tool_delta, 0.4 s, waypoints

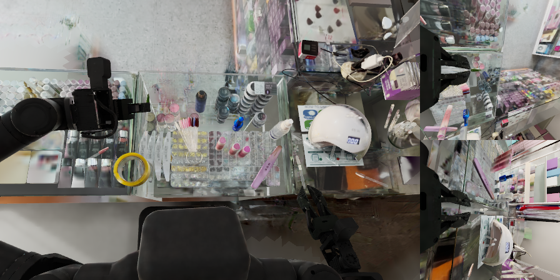R 402 853 61, -12 50 86, 99 0 14, 19. L -142 769 308, 36 84 41, 93 -37 -6, 7. Camera 860, 8 96 26, 100 -9 0

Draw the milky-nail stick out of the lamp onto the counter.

R526529500484499509502 L525564521497505485493
